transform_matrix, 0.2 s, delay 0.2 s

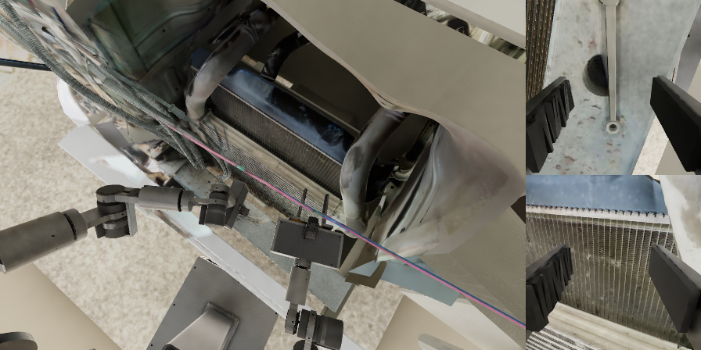R 536 -122 438, 98 21 -4, 21 -98 0, 51. L 455 97 60, 1 -13 -99, -100 -8 0, 50. Camera 322 -74 1118, 29 14 -95, 45 -89 0
right matrix: 0.043 0.214 0.976 0.536 0.013 -0.977 0.213 -0.122 0.999 0.003 -0.045 0.438; gripper: 0.051
left matrix: 0.076 -0.997 0.010 0.455 -0.988 -0.077 -0.131 0.097 0.132 0.001 -0.991 0.060; gripper: 0.050

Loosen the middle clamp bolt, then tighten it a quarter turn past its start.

right matrix: 0.044 0.214 0.976 0.536 0.012 -0.977 0.213 -0.121 0.999 0.002 -0.045 0.438; gripper: 0.049
left matrix: 0.050 -0.998 0.024 0.460 -0.986 -0.053 -0.161 0.087 0.162 -0.016 -0.987 0.067
